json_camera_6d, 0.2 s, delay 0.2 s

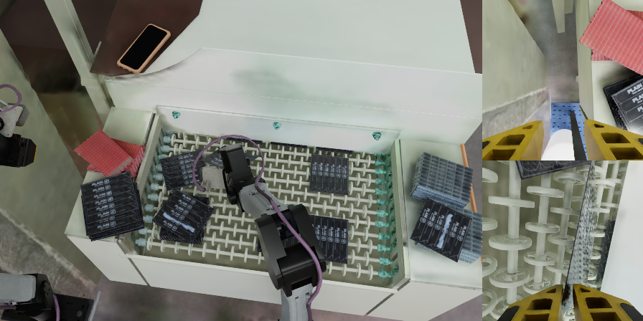R -17 30 1184, -11 -18 98, -6 -98 -19, 7. L -491 -18 939, 6 9 99, 99 13 -7, 29. Camera 1213, 0 -52 -86
{"right": {"position": [-0.017, 0.030, 1.184], "rotation": [-0.992, 0.080, -0.097, -0.061, -0.980, -0.187], "gripper": 0.007}, "left": {"position": [-0.491, -0.018, 0.939], "rotation": [0.138, -0.987, 0.077, 0.989, 0.133, -0.069], "gripper": 0.029}}

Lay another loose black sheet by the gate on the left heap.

{"right": {"position": [-0.001, 0.068, 1.150], "rotation": [-0.993, 0.106, -0.046, -0.095, -0.973, -0.209], "gripper": 0.000}, "left": {"position": [-0.491, -0.018, 0.939], "rotation": [0.138, -0.988, 0.075, 0.989, 0.133, -0.068], "gripper": 0.030}}
